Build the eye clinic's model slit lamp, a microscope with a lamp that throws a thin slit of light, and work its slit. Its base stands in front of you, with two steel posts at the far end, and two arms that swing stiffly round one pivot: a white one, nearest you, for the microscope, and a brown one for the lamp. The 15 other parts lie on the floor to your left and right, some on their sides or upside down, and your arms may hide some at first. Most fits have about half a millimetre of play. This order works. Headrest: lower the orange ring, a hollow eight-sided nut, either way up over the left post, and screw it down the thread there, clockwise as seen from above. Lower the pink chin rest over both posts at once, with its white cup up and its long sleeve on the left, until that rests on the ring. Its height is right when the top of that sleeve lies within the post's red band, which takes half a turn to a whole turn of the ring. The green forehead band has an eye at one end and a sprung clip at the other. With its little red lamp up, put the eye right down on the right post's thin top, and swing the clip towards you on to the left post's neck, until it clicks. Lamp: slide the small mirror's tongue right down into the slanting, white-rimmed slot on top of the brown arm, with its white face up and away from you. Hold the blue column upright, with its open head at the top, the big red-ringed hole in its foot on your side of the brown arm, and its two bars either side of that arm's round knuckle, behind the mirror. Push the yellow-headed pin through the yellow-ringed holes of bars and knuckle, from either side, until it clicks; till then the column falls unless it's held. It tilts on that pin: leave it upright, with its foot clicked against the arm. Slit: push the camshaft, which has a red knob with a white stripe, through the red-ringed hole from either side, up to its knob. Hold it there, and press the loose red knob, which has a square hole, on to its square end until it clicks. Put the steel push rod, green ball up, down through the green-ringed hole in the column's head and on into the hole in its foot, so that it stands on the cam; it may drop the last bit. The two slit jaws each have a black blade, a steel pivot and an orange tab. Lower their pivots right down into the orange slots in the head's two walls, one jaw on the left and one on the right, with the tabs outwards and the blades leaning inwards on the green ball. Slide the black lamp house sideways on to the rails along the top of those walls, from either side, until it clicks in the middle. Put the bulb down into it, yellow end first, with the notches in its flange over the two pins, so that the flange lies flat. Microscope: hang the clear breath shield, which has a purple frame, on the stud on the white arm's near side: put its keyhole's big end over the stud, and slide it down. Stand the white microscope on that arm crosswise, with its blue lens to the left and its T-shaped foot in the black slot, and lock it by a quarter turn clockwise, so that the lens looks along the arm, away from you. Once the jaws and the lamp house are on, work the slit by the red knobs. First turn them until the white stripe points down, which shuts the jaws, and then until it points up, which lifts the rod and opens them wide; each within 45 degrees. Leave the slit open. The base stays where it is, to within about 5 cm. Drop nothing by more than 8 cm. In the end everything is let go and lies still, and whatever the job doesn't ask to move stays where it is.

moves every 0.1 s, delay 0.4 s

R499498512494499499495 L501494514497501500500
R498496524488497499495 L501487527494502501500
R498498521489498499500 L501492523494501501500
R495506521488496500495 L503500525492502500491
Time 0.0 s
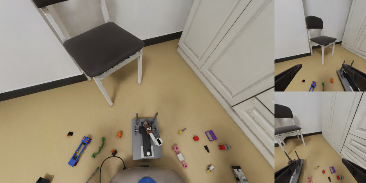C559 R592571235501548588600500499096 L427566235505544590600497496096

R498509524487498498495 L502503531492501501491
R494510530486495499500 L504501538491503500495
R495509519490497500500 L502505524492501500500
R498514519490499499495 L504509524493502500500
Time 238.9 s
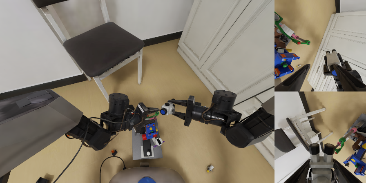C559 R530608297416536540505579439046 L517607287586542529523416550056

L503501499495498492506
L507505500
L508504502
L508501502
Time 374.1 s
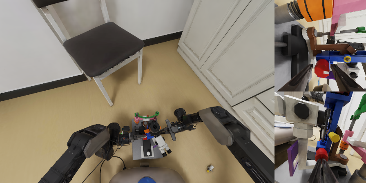C559 R524667277407528477472482594002 L508667272597519512519402500043

R525499507 L480496501
R530505509495505493507 L480494503
R534508505490506490507 L476494498
R535509503487508489510 L483496498
R534511505488509489507 L491499503
R532511502488508489510 L499498502
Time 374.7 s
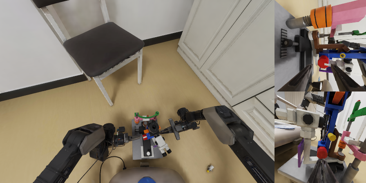C559 R531666278407529477471484594003 L500666271597519512519402501043

R529511499487508489508 L502498500
R528510498487509489511 L502499500
R528509498487510489507 L502499500
R528509498487510490509 L502499500
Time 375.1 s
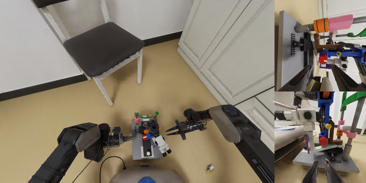C559 R541670278410538479479505598015 L494665270597520513520402501043

R528508497488509490506
R528509496488510490500
R528508495488510490500
R528508495488510489500
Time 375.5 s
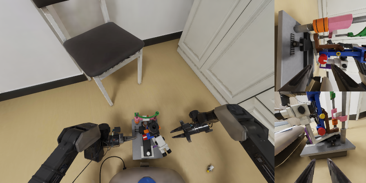C559 R550674276414546480492527596027 L495665270597519512520402500043

R527507495488511489500
R526506495489511490500
R526506494489511490500
R527506494488512490500
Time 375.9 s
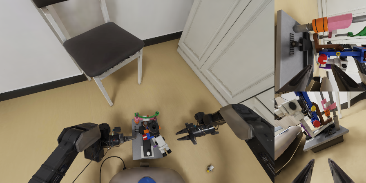C559 R559677273418554482509544589032 L495665270597519512519402500043

R526505493488512491500
R526505492489512491500
R526505492489512490500
R526504491489512490500
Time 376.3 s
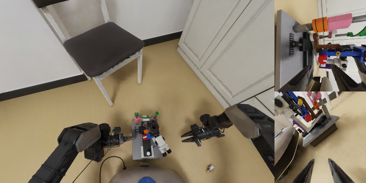C559 R567680271424562483528556578032 L495665270597519512519402500043

R525503492490512490500
R525502491490513490500
R524502491490513491500
R524502490490513491500
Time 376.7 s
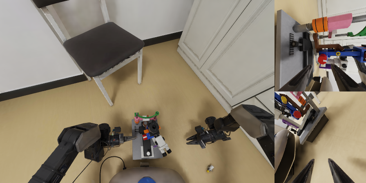C559 R576682267429569484547563561032 L495665270597519512519402500043

R524502490491513490500
R524501489491514490500
R524500489491514491500
R523499489491514491500
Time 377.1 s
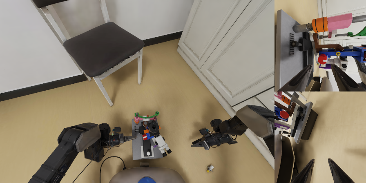C559 R583684263435575484564564542032 L495665270597519512519402500043

R523499489491514490500
R522499488491514491500
R522499488491514491500
R523499487491515490500
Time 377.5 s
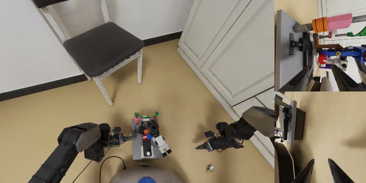C559 R591685259442580485578560519032 L495665270597519512519402500043

R522498487492515490500
R521497487493514491500
R521497487493514491500
R521497487492515491500
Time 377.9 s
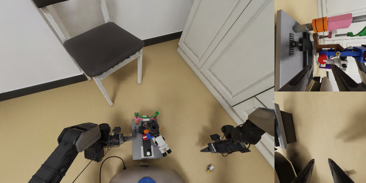C559 R598685254450585484586550496032 L495665270597519512519402500043

R520497486492516491500
R520497486493515490500
R519497485493515490500
R518497485494515491500
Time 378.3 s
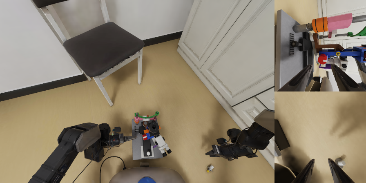C559 R604684248457589483589538473032 L495665270597519512519402500043

R518497485494515491500
R517498482493516491500
R514500483494514492500
R511500486495510494500
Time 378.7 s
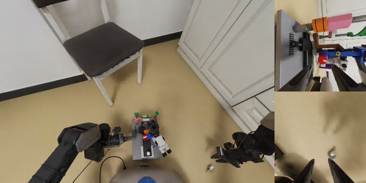C559 R610684243465592482584523451032 L495665270597519512519402500043

R506505491497505497500
R503508495499503498500
R502510495499503498500
R502510497
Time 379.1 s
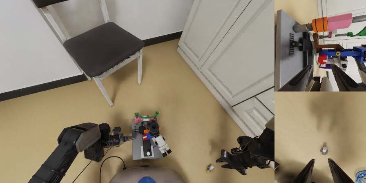C559 R615683238471594481575509434032 L495665270597519512519402500043

R502509497
R502509497499502498500
R502509497499502498500
R501506499
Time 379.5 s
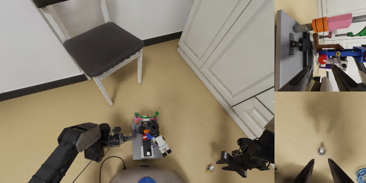C559 R616685236473594480572506431032 L495665270597519512519402500043

R501503499
R502501499
R502501499
R502501500
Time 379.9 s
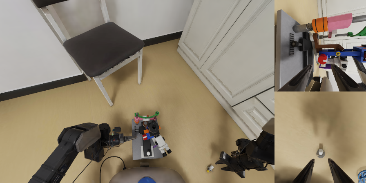C559 R616688235474594480571505429032 L495665270597519512519402500043

R502501499
R502501500
hold
hold
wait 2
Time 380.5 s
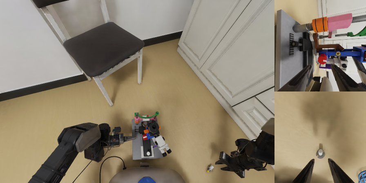C559 R617689235474594480571504430032 L495665270597519512519402500043

R497505498497502498500
R495510497494504496500
R492513497493504496500
R491513498494504496500
R492515498497501498500
R494517498
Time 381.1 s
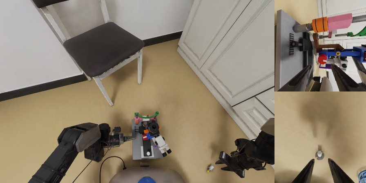C559 R617690235476595478569501427032 L495665270597519512519402500043

R494518495
R494517493
R495512493
R497508496
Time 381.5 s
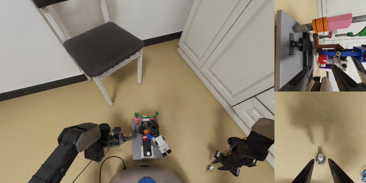C559 R615695235480594474565493425032 L495665270597519512519402500043

R498504499
R499501500
R499500501501500500469
R499500501501500500469
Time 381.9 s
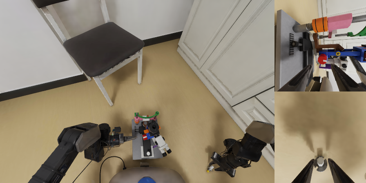C559 R614700233479594473565492425032 L495665270597519512519402500043

R499500500500500500482
R499500500500500500487
R499500500500500500487
R499500500500500500487
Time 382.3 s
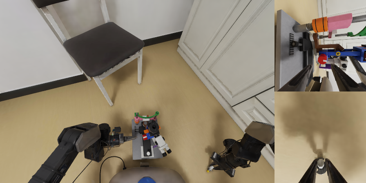C559 R614701233480594474565493425016 L495665270597519512519402500043

R501492501
R504485502501501500490
R504474502
R502467503501500499490
R503476503
R504490506
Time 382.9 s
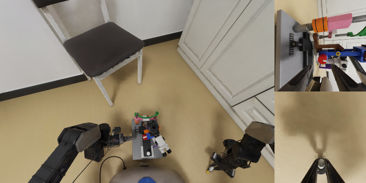C559 R613700232479594473565492424014 L495665270597519512519402500043

R504498505
R504499502
R503499501
R503500501
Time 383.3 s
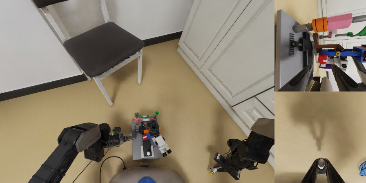C559 R612691232479594473565492425014 L495665270597519512519402500043

R503500501
R502500500
hold
hold
hold
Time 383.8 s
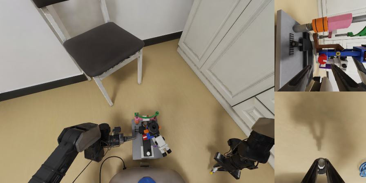C559 R613691233480594473565493425014 L495665270597519512519402500043

R499488503501499501490
R499475505
R489465519505493502490
R479462532509487503490
R472462537512485503490
R468463538513484504490
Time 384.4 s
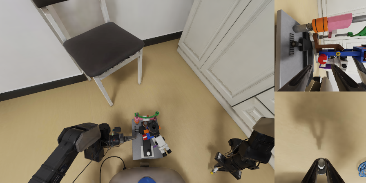C559 R613689233480594473566493425014 L495665270597519512519402500043

R468463532512484504490
R468463530512484504490
R467463526512484504490
R467463525513484504490
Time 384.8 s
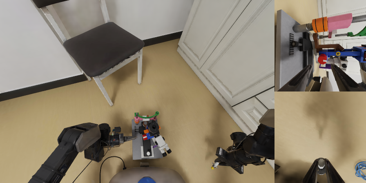C559 R607676242480596480576502436014 L495665270597519512519402500043

R467463521513484504490
R467463519512484504490
R468465517512484504490
R468467517512484504490
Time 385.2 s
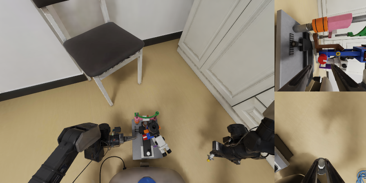C559 R596663251479597490588514454014 L495665270597519512519402500043

R468468514512485503490
R467469513512485504490
R466470512512484504490
R467471512512484504490
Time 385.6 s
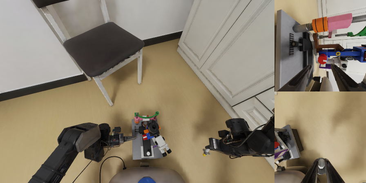C559 R585650258475597500594524477014 L495665270597519512519402500043

R466472512513484504490
R467472511513484504490
R466473511512484504490
R465473512512485504490
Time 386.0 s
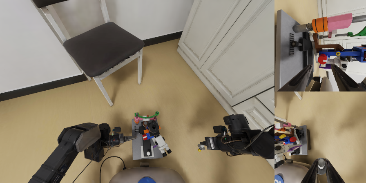C559 R574640263471595509596529501014 L495665270597519512519402500043

R464473513513485504490
R463473512513485504490
R462474511513485503490
R462474510512485503490
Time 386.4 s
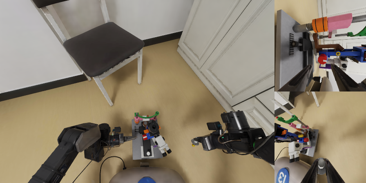C559 R563631267464592518592531526014 L495665270597519512519402500043

R460473509512485504490
R460472509513485504490
R459471508513485504490
R458469507513486504490
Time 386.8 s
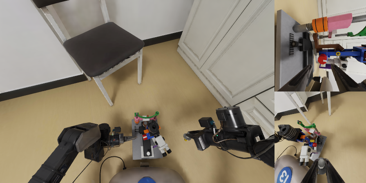C559 R550622271458587525583527549014 L495665270597519512519402500043

R457467505513486505490
R457466503514486505490
R458465501514487505490
R457464500514487506490
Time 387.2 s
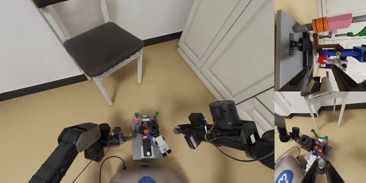C559 R537612275450581530571518568014 L495665270597519512519402500043

R468480498510490506490
R480497496505494504490
R489508494501497501490
R492512492500497500490
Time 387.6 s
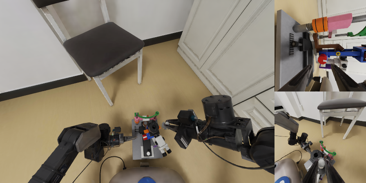C559 R522601277441573534557507582014 L495665270597519512519402500043

R493509493500497500490
R496508496
R498508499
R500508501500500500490
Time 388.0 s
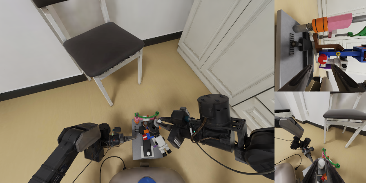C559 R515598278435567537551502586014 L495665270597519512519402500043

R501507501
R500505499
R500503499
R500502498
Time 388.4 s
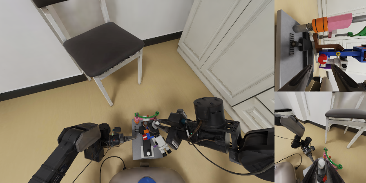C559 R514600277434567535549502587014 L495665270597519512519402500043

R500501499
hold
hold
hold
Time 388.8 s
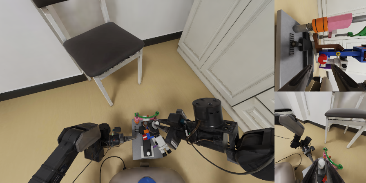C559 R514601277435567536549502587014 L495665270597519512519402500043

R497503498500500499490
R495505497501500498490
R496507496500499497490
R496507496500499497490
R498509499
R499510500
R501510502
R501509501
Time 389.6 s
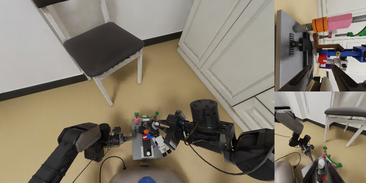C559 R514604277437569536550500587014 L495665270597519512519402500043

R501508500
R500506499
R500505499
R500505500
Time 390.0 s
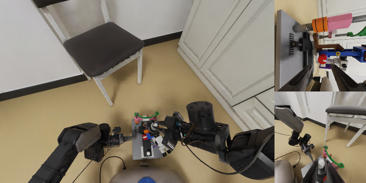C559 R513607276437569536549499587014 L495665270597519512519402500043

R500506500
R500506500
R500505499
R500503499
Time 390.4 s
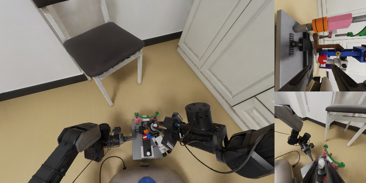C559 R513609276437569536549499587014 L495665270597519512519402500043

hold
hold
hold
R500503500
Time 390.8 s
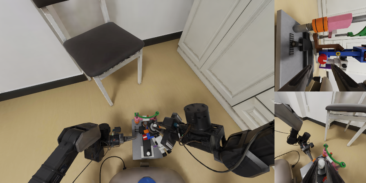C559 R513611277437569536549499587014 L495665270597519512519402500043

R499505501501501499490
R499505500
R499502499
R500502499
R500502499
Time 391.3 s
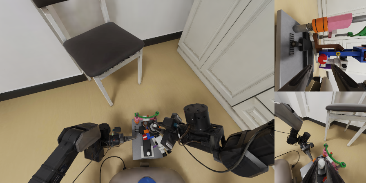C559 R513611277437569536549499587014 L495665270597519512519402500043

R500502499
hold
hold
hold
hold
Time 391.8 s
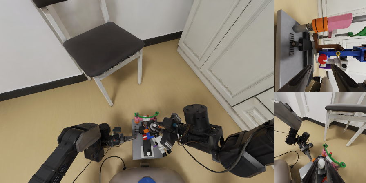C559 R513612277438569537550498587014 L495665270597519512519402500043

R500501500499500500514
R500501500499500500510
R508492494499499500507
R514481491
R512481494
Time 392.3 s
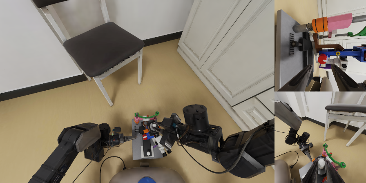C559 R513612277438569537550498587015 L495665270597519512519402500043

R511480497
R511481496
R512482496
R508485499
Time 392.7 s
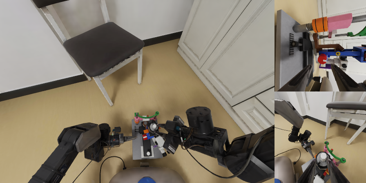C559 R516611274439571535549499587023 L495665270597519512519402500043

R507487500
R506489499
R506489499
R506490499
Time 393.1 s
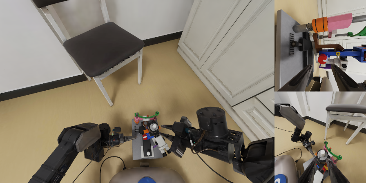C559 R520606272438570535549499587023 L495665270597519512519402500043

R506490499
R506490499
R505490500
R503493501
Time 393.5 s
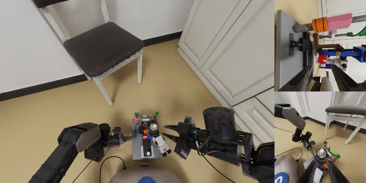C559 R522603271438570536549499587023 L495665270597519512519402500043

R502495501
R501496501
R501496501
R500496501
